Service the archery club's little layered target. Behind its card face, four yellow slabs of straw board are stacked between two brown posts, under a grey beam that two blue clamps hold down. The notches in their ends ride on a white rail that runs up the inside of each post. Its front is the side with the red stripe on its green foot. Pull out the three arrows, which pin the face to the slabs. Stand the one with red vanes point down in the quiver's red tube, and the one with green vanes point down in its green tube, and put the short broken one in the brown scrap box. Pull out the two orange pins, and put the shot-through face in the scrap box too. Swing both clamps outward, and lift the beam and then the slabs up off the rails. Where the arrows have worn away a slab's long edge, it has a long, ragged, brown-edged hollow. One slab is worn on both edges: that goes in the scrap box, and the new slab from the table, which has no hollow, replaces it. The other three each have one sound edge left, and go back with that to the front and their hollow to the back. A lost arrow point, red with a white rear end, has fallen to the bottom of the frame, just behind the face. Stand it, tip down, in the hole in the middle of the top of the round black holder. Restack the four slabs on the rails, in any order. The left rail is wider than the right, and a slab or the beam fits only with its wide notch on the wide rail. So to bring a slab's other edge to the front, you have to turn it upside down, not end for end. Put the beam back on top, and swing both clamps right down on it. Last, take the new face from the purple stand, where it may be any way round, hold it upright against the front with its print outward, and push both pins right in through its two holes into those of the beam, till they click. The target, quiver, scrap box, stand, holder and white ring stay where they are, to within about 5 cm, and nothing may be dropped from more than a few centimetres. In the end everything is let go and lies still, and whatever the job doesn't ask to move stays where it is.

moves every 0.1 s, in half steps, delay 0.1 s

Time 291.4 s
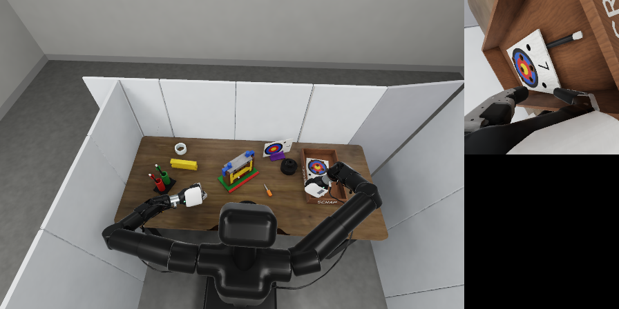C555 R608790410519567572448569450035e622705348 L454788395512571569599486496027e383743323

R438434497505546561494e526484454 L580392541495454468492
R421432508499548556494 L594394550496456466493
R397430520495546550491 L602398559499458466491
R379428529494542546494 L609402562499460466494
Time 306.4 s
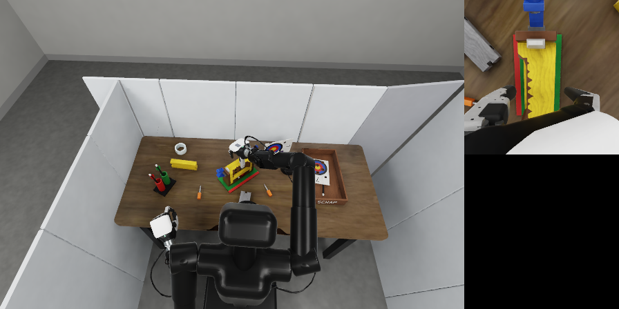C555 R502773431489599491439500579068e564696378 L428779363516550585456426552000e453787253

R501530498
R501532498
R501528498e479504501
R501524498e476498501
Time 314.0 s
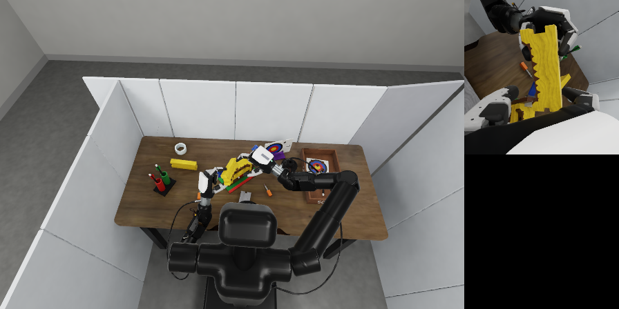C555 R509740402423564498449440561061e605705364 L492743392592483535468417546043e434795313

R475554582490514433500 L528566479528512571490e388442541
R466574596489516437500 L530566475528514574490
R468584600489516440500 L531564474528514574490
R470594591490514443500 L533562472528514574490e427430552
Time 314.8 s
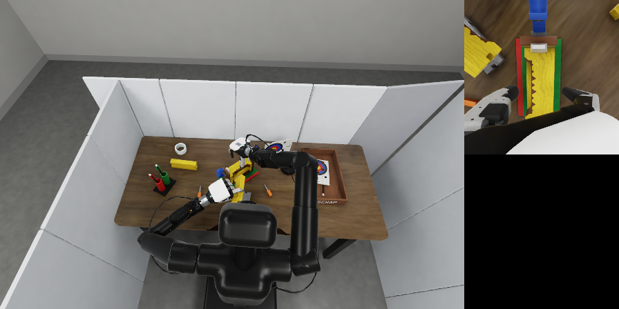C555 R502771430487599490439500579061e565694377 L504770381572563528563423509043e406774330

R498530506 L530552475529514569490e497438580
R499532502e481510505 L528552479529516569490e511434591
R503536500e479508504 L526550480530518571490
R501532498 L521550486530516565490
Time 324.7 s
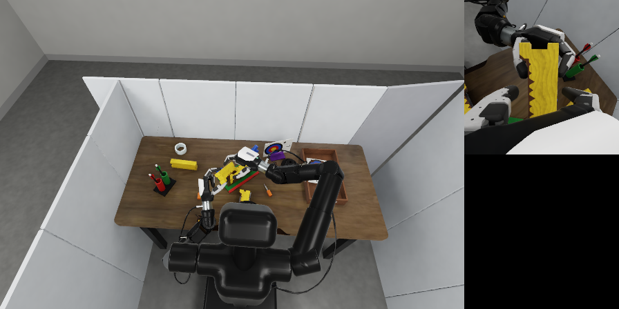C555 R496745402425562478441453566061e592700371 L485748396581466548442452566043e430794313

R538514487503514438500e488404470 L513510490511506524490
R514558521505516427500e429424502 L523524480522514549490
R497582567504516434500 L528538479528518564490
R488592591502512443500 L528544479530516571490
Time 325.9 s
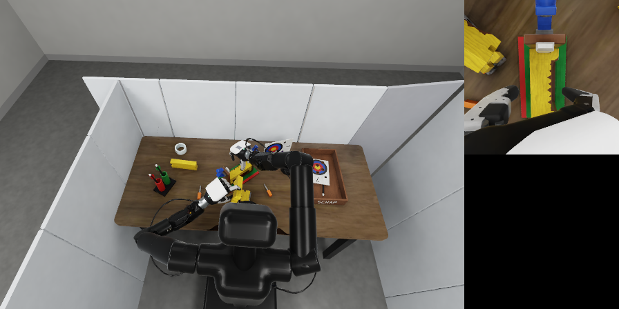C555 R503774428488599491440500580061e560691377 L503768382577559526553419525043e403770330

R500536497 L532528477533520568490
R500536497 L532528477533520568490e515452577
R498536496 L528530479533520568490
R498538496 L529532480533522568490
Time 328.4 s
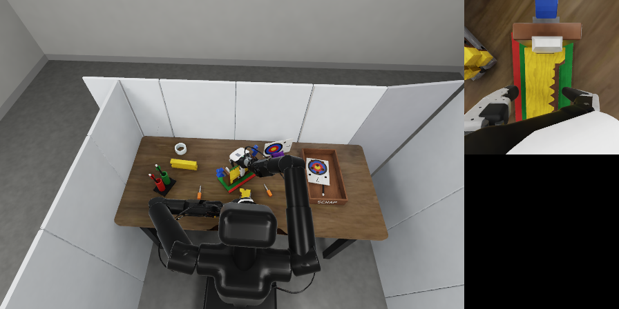C555 R502790428489599491439500579062e556702380 L512793374509587549598499482057e416756358

R503520500
R506510502
R505500504500502500460
R503498503502502501460
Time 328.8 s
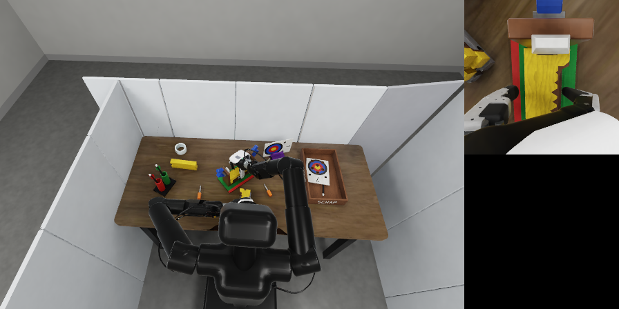C555 R502794427490599491439501579053e555705380 L512793374509587549598499482057e416756358

R503498503502500501463
R500498503500500500463
R500498503500500500463
hold
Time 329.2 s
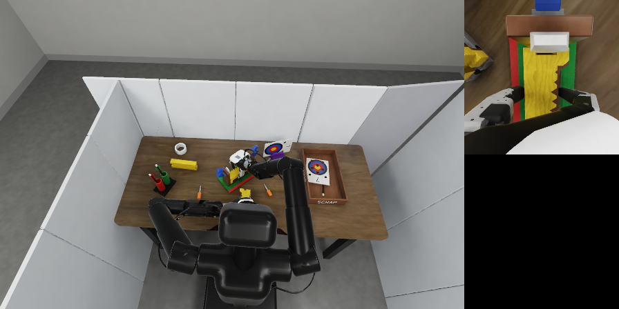C555 R503794428489599492439500579044e555705380 L512793374509587549598499482057e415755358

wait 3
R497486500 L495468483
R494474501 L491436467500500497500
R497452500 L488426464491498472500
R496432502 L483436471480494451500
R496416505 L453464482471482441500
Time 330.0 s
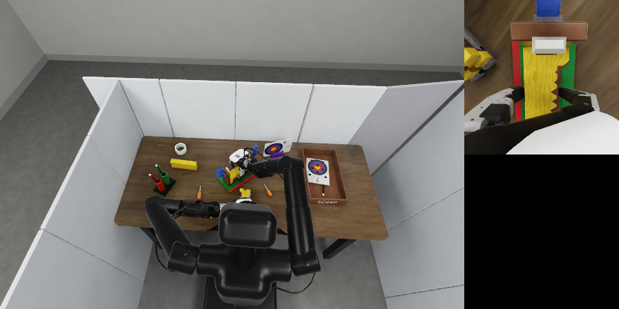C555 R502790427490599491439501579044e555701379 L511782369520587545598486483057e411753355

R495412503500500503490 L433482487468476438500
R495412503 L412498491468468441500
R496412505 L401506495470464442500
R499410504 L390514493471458443500e451530325
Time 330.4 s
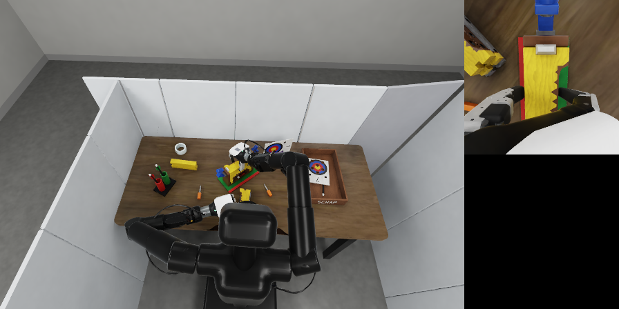C555 R502776427490599490439502579044e557690376 L500775366553578533582443502057e395758331

R499406504 L383520496473454445500e471528325
R502406481504480501490 L377524493474448446500
R507404459506462499490 L375524492476444450500
R518446417503458500490 L374524491478440457500
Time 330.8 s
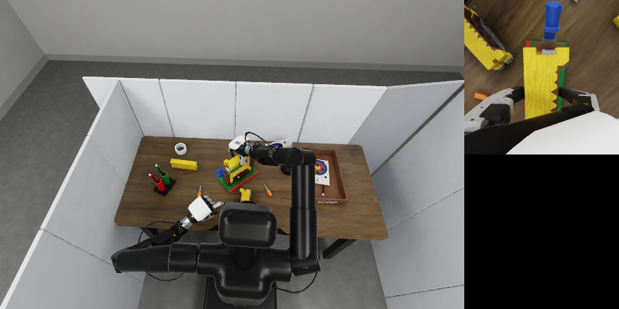C555 R502760425491599489432501573044e560680372 L479775366571557541546418534057e389762301

R526486388502458501490 L377522491480438461500e533520354
R525524366499460502490e568490483 L381518489482434465500e554528353
R527542365497464500490e565508493 L381514489485428467500
R522556374496466502490 L382512487484424475500
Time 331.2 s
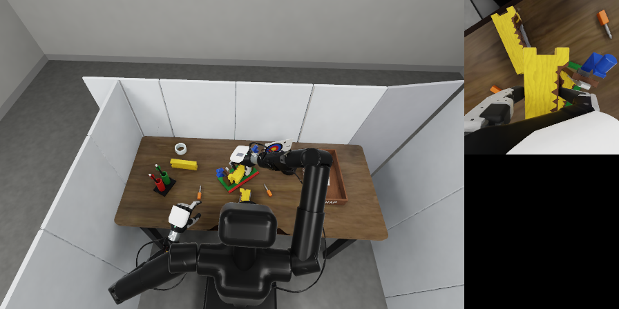C555 R507758404496599490413501549044e570673367 L454778366561546564504417556057e395766276

R519566377495464503490 L389506488485426480500
R518586401496462502490 L400498487487426487500e667572385
R516600423496460502490 L403494486486424492500e746604402
R510588462496478499490e518584535 L430494485493446489500
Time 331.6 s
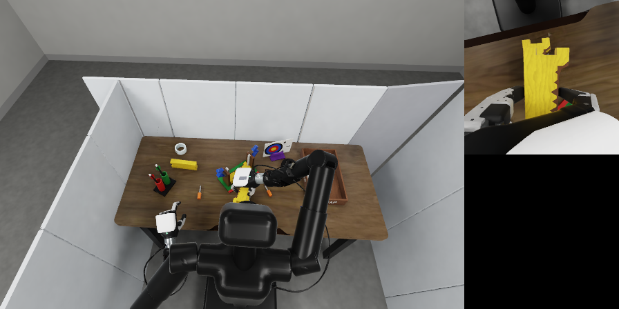C555 R510771382498599489403500522044e576680369 L434780366529550582469424557057e413774258

R501568486496496499490e517574527 L460494489499472492500
R494548501 L487496494500492500500e560518492
R495542503 L497496497e561518495
R496526502499500502527 L495498496
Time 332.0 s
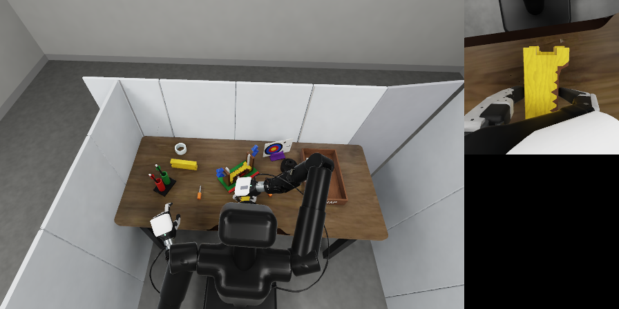C555 R512784379499599487401502517044e578692374 L428779364517550585458426552057e434782252

R497512500499500502527 L495500496
R497502500502500501521
R497500500502498501506
hold
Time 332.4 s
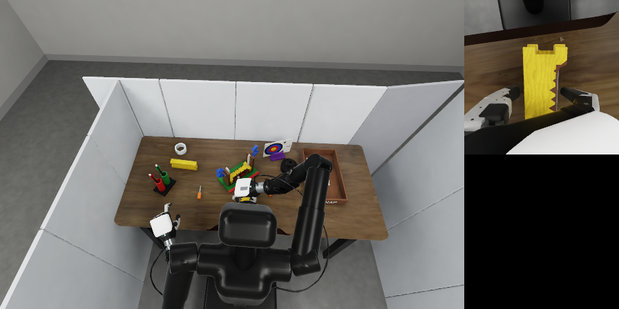C555 R512787379499599487402502517057e578695375 L428779364516550585457426552057e438783252

hold
hold
hold
hold
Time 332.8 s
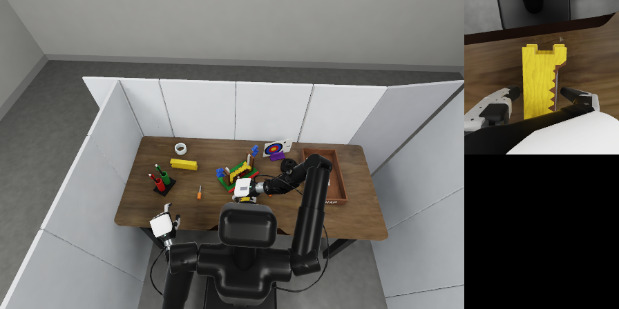C555 R512787379499599487401501517057e578692374 L428779364516550585457426552057e439783252

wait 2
R502460501
R502420504498502499500
R491388508499528494500
R482376509502554488500e492390450
R470400550503552490496e470418463
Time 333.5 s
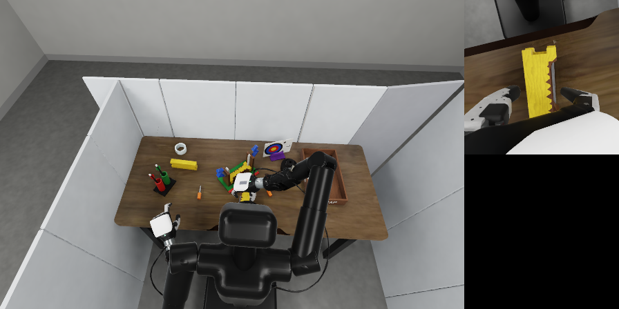C555 R511773380499599483405505532057e578684371 L428779364516550585457426552057e439783252

R459428595507542495500
R462460639508540499500
R470486645507538498500
R476508645504536501500e443532526
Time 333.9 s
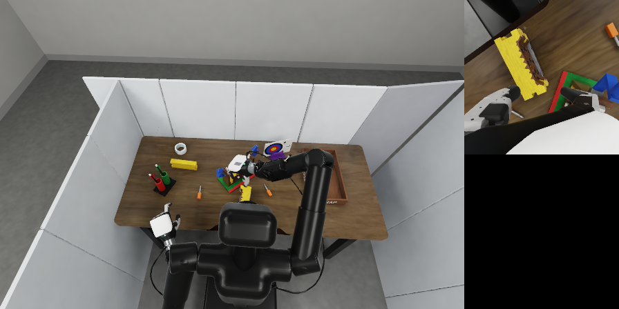C555 R504761399496599486420506560057e571676368 L428779364516550585457426552057e439783252

R481524641505534504500e442548533
R491544616505530504500
R500560590503526505500
R502558545499516504500
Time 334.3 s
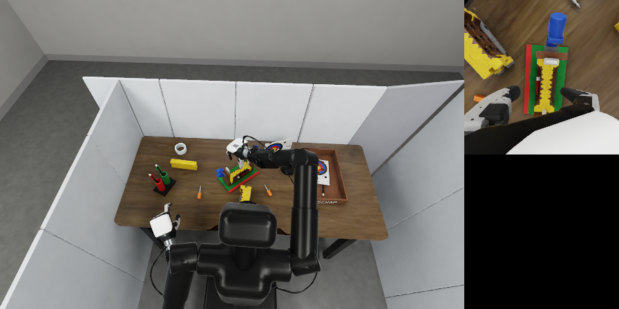C555 R500764425490599492435500576057e562684374 L428779364516550585457426552057e439783252

R502552514497508500500e473528511
R500538503e472512506
R502532501
R503528503
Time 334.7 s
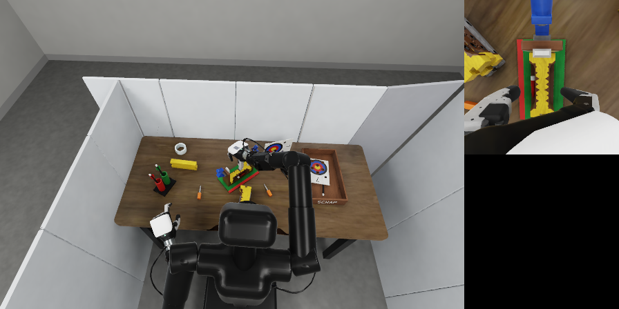C555 R500774428490599491439501579057e558691377 L428779364516550585457426552057e439783252

R503532500
R503534497e483516505
R503534497e482514503
R501532498
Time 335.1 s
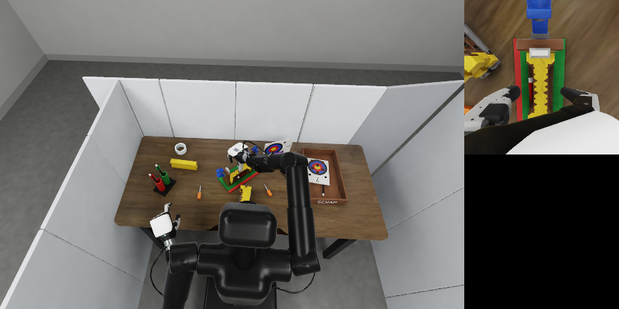C555 R500779428489599492439500579057e556694378 L428779364516550585457426552057e439783252

R503532500
R503534500
R503534500
R501532498
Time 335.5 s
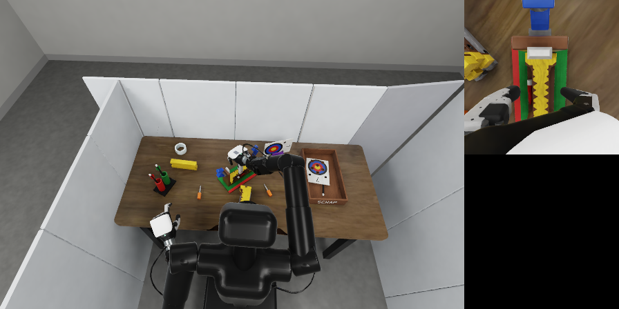C555 R500786428489599491439500579057e554699379 L428779364516550585457426552057e439783252

R503532500
R503532500
R503534500
R501522498
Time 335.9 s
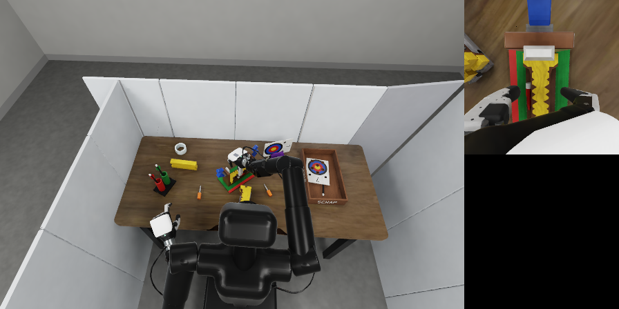C555 R500790428489599491439500579057e554703380 L428779364516550585457426552057e439783252

R501510498
hold
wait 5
R500510500
R497518500
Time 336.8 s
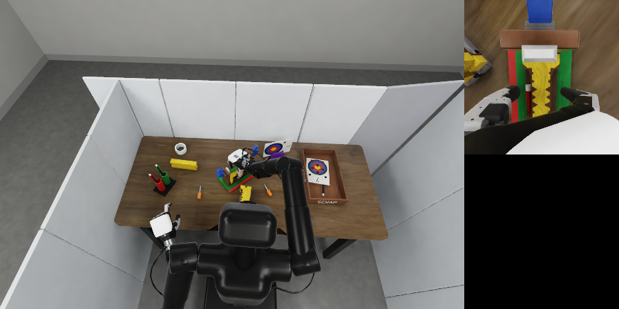C555 R500793428489599491439501579057e553705380 L428779364516550585457426552057e439783252

R498528499
R498530496
R500528497
R498524496
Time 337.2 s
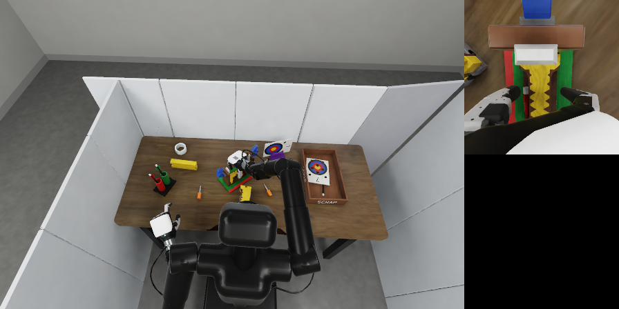C555 R500797428489599491439500579057e552708380 L428779364516550585457426552057e439783252

R501514498
R506508499
R504502501500500500460
R503502500500500500460
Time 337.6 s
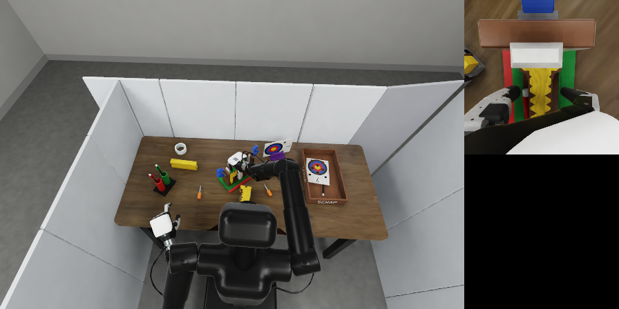C555 R500799428490599491439501579044e552710381 L428779364516550585457426552057e439783252

R501502498500500500474
R500500500499500502475
R500500500499500502475
R500500500499500502475
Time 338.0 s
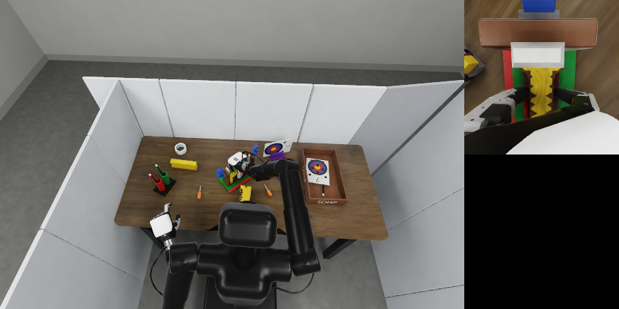C555 R500799428490599491439501579032e552710381 L428779364516550585457426552057e439783252

R500502500
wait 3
R500488500
R497476500
R497448500
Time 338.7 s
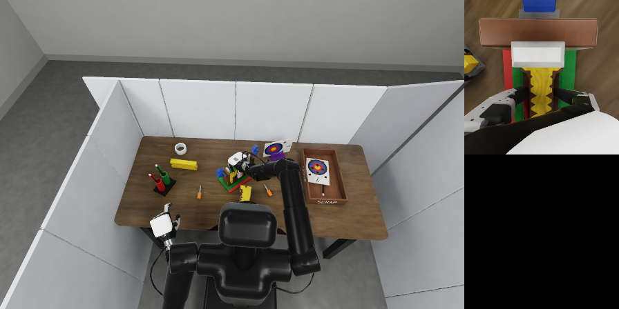C555 R500799428490599491439501579032e552709380 L428779364516550585457426552057e439783252

R497424503
R496408505
R493406502
R494406501
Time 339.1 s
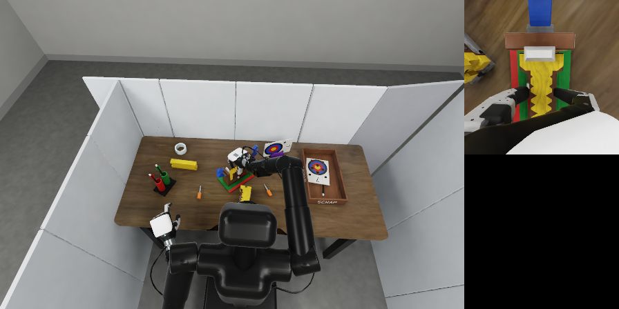C555 R500788428490599490439502579032e553700379 L428779364516550585457426552058e439783252

R496406502
R496404502
R496404502
R501398498502504501490
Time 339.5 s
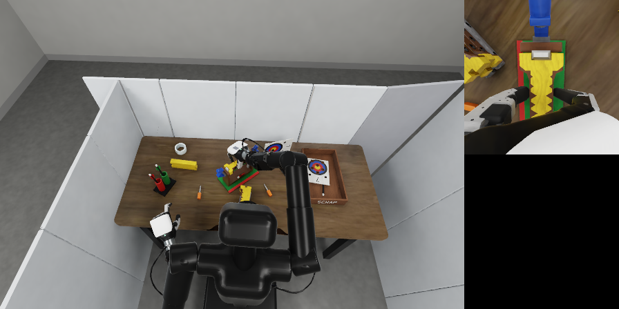C555 R500772428490599490439502579032e555688375 L428779364516550585457426552058e439783252

R507392495503508500490
R557412492506518499490
R607434491506526499490
R645472496501528498490e581454463
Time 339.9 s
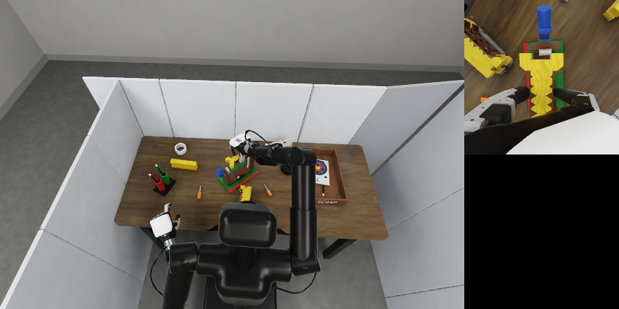C555 R505756426489599492446500584032e560676369 L428779364516550585457426552058e439783252

R654496503500524500490e589476472
R651514506500520500490
R651520511499520502490
R648528514499518502490
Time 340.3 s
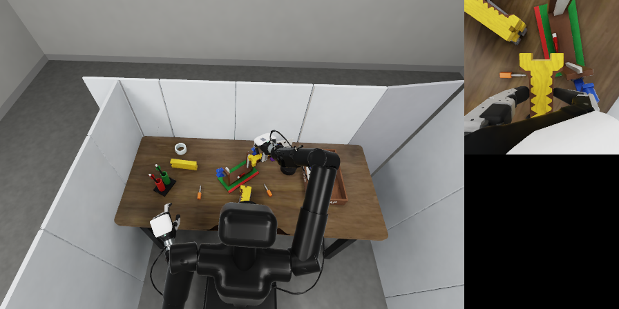C555 R534755427489599495459500591032e577672364 L428779364516550585457426552058e439783252

R651534516499518502490e608544481
R650538521499520502490e610556481
R649542522497522503490
R644544526499520502490
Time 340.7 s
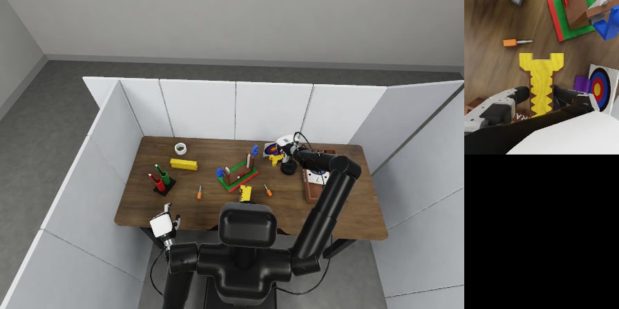C555 R562762431489599496469500595032e595679361 L428779364516550585457426552058e439783252

R640546528499518502490e576570482
R641552529499520502490e572582484
R640558530499522504490
R637568534499522502490
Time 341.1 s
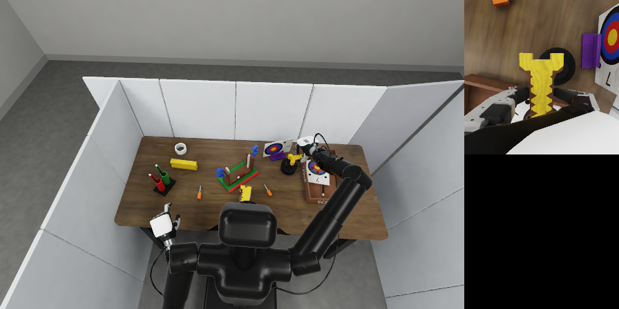C555 R588770437488599497479500598032e608692359 L428779364516550585457426552058e439783252

R633572535500522500490
R615586539498526499490e505612519
R595602541497530500490e487630528
R544592528499518502490
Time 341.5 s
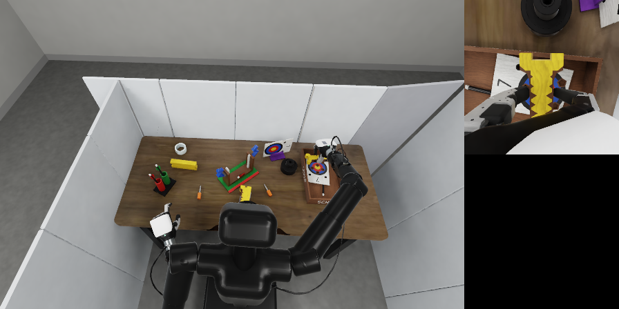C555 R614783445488599500496499600032e611709361 L428779364516550585457426552058e439783252

R512578510499506502490
R497560500
R495546503
R499526502502502501530
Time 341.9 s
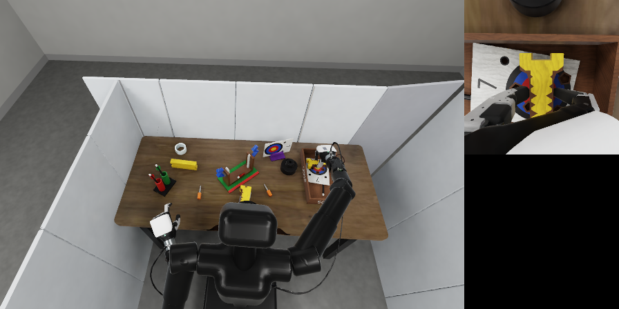C555 R617798446487599499501502600032e608724364 L428779364516550585457426552058e439783252

R497508503502502501530
R497498503502500501521
R496496505502500501506
R496496505
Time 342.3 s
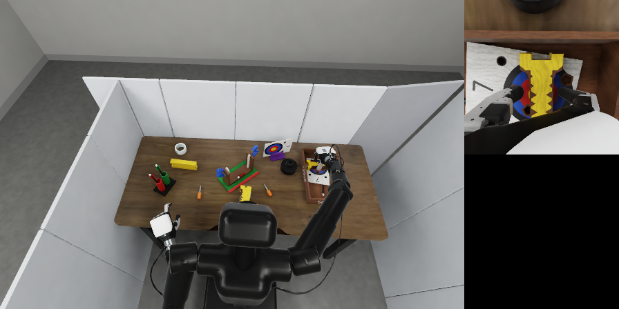C555 R618801446487599499502501600048e607727364 L428779364516550585457426552058e439783252

R496496505
R497496503
hold
hold
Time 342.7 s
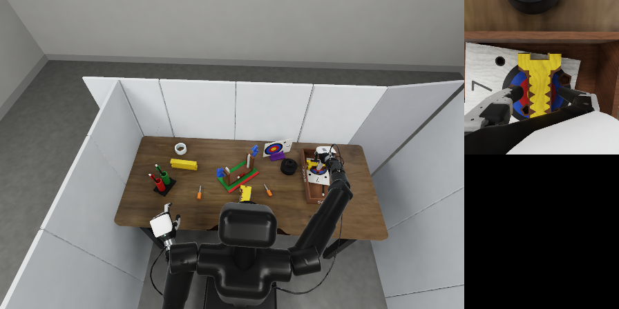C555 R617800446487599500502501600048e607726364 L428779364516550585457426552058e439783252

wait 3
R505462497
R511424493497500497500
R497386475485480496500
R492368455474460494500
R466370444472450493500
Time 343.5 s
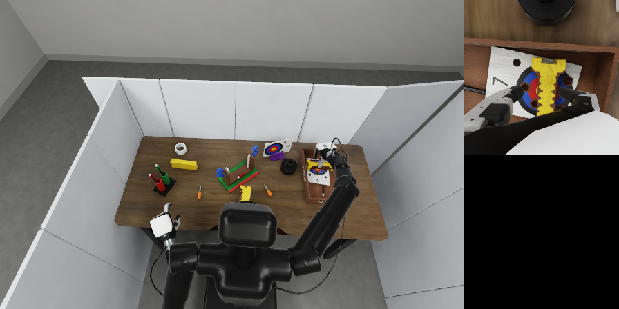C555 R615787442487599490492509599048e610716363 L428779364516550585457426552058e439783252

R442382441475448493500
R412396440482450493496e529448461
R386404447489452501500
R375424445493452499495
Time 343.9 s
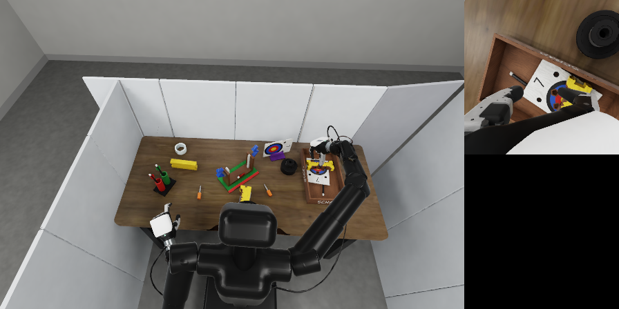C555 R604769429501595469461529588048e613702358 L428779364516550585457426552058e439783252

R367436452498454499500
R367456452501458496500
R367468455505462494500e492484501
R362482461511466496492e488498511
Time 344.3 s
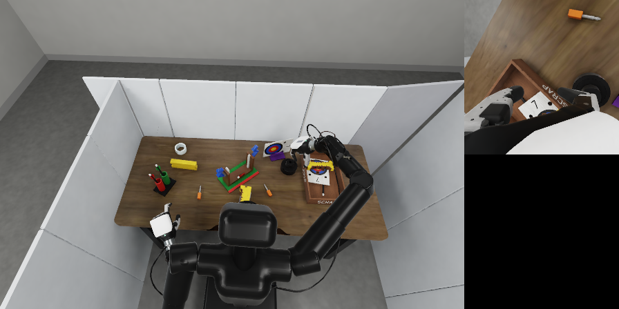C555 R576757419514594470437532571047e612695356 L428779364516550585457426552058e439783252

R354492465513468500492
R352510470516472500494
R354522475518476499500
R354534483522482502495
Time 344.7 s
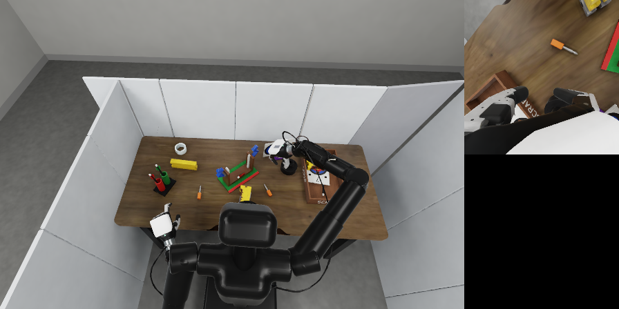C555 R552758415518597481427526563034e607695360 L428779364516550585457426552058e439783252

R357542490525486504500e438542555
R365560499526494506500e431564560
R369580500525500510500
R386602508525510510500
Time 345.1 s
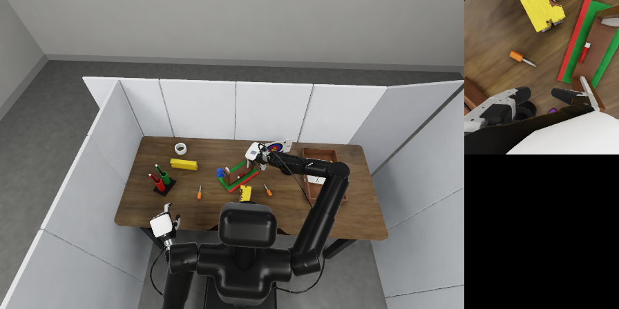C555 R526764418517598505423510562028e595705370 L428779364516550585457426552058e439783252

R396622508517520517500
R424644518511536524500
R442662525509544528500e396768422
R471640505497532520500e425680424
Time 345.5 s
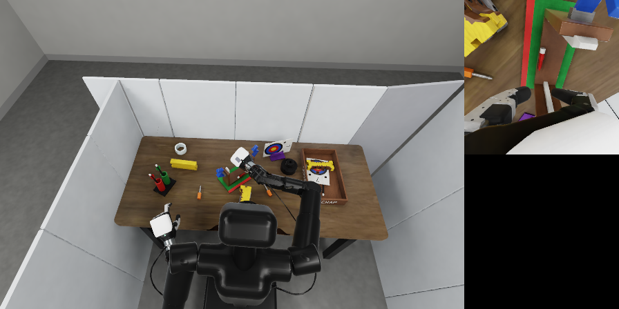C555 R509780426511595528431487571028e582748372 L428779364516550585457426552058e439783252

R487606487488516511500
R497558495495506503500
R502530504
R503518503e489532476
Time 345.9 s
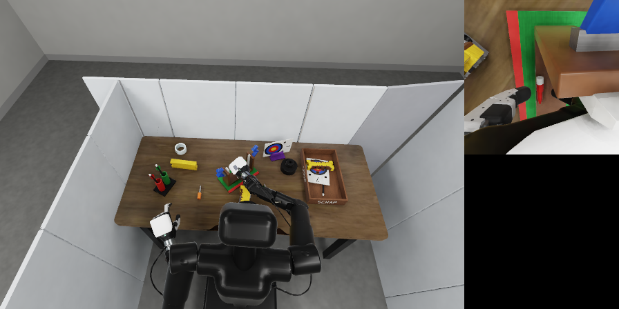C555 R506798425509597523439487578028e573769362 L428779364516550585457426552058e439783252

R503510500e489528478
R498508496
R504506498
R503504500
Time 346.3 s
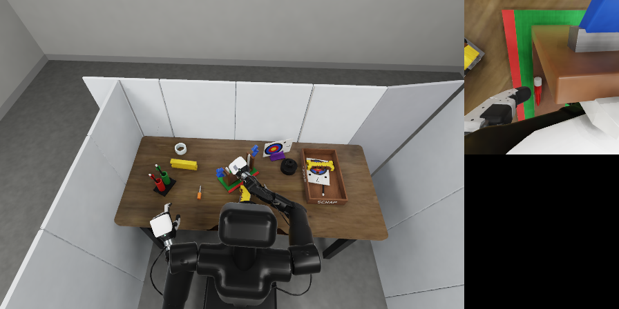C555 R505799425508597524439486578028e571772360 L428779364516550585457426552058e439783252

hold
hold
hold
hold
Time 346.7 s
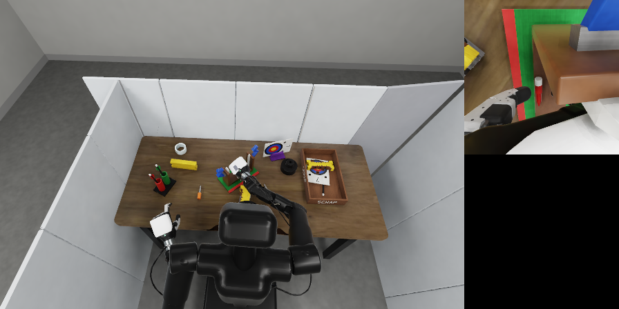C555 R506799425508597523440486579028e571773359 L428779364516550585457426552058e439783252

hold
R500510500
R498522499
R500526497e486532473
R498522499e481536469
R494516495
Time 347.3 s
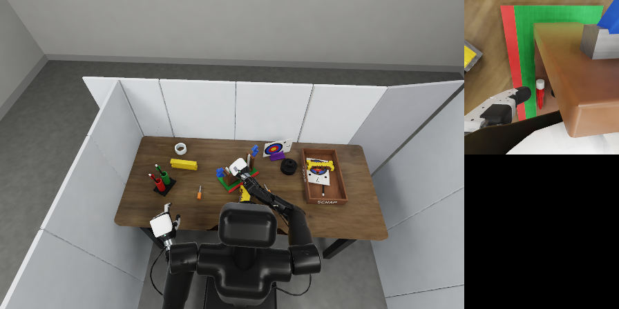C555 R506803425510597524440487579028e570775357 L428779364516550585457426552058e439783252

R498508499
R500502500502500501476
R500502500502498501476e492512488
Re492512488
